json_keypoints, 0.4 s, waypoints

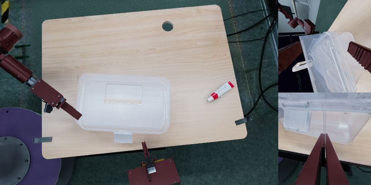R 505 -240 50, 17 92 -35, 98 -18 0, 0. L 338 -38 146, 39 -75 -54, -25 48 -84, 92. Camera 474 -259 946, 11 23 -97, 90 -44 0
{"right": {"points": [484.0, -350.8, 91.6, 495.0, -238.4, 49.8, 514.6, -242.1, 49.9]}, "left": {"points": [292.0, 51.6, 210.3, 324.5, -11.4, 98.4, 352.0, -65.2, 192.7]}}

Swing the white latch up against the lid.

{"right": {"points": [475.0, -341.3, 66.9, 484.6, -226.3, 32.4, 504.3, -229.7, 32.5]}, "left": {"points": [293.9, 51.2, 206.1, 327.2, -11.4, 94.3, 356.1, -64.4, 188.6]}}
